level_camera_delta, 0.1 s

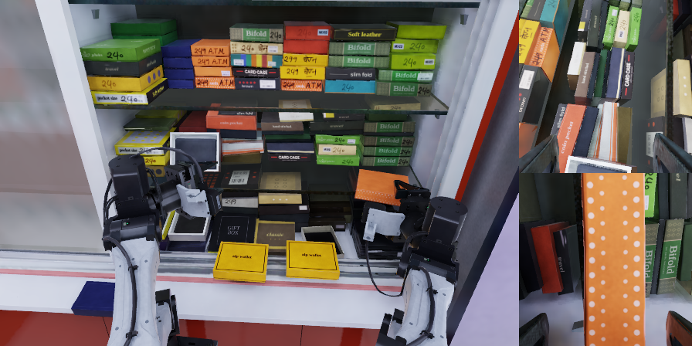R 309 417 620, -5 1 100, 0 -100 1, 75. L -95 348 598, 74 -1 67, 16 97 -17, 59. Camera 664, 0 49 87, 100 0 0

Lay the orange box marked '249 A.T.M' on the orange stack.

R500494502502500499501 L500501499502500502501
